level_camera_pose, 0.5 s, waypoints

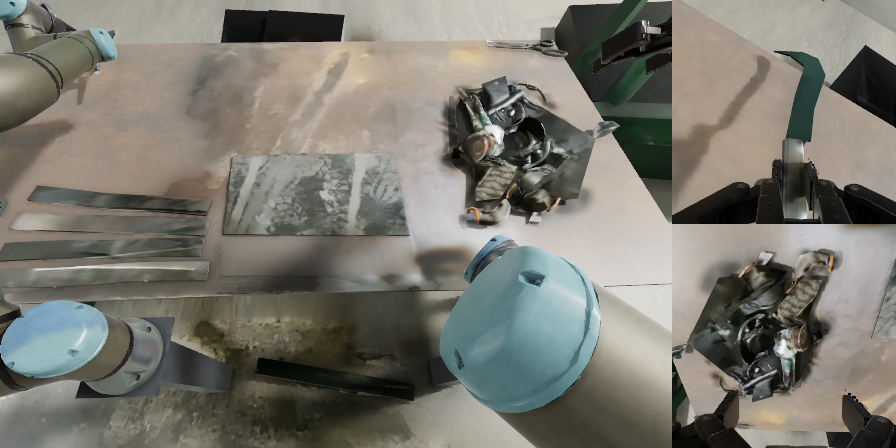R 482 333 499, -1 88 48, -100 1 -4, 87. L -785 642 1010, -4 79 62, 86 -29 43, 21. Camera 749, 1 87 50, 100 -1 0
R621583375499588548400501496087 L304660503496579562586471543021

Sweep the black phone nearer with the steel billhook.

L266658500481581556561465572000
